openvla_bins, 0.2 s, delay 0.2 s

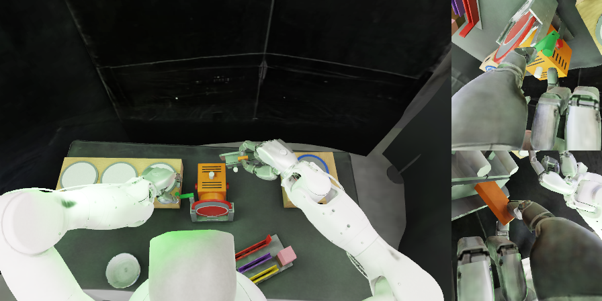R 47 23 960, -74 8 67, 7 100 -5, 6, tips -41 -87 193, -42 -101 193, -26 -78 97, -6 -80 91, 13 -87 80. L -159 135 1061, 24 46 86, -3 -88 48, 29, tips -45 78 195, -45 114 195, -25 78 97, -4 81 92, 15 85 82. Camera 1220, 2 -48 -88

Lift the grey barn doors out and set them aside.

128 128 128 128 128 128 0 128 128 128 128 128 128 128 128 128 128 128 128 128 128 128 128 128 128 128 128 128 84 128 128 128 128 128 128 128 128 128 128 128 128 128 128 128
